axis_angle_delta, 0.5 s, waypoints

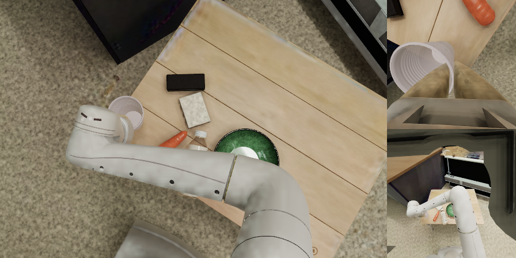R 416 299 126, 17 7 -98, -91 -37 -18, 7. Camera 405 73 1012, 12 7 -99, 49 -87 0

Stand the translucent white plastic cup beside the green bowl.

position: 2.0 -18.3 6.0; rotation: 0.00 -0.59 -0.81 0.7; gripper: 0.0
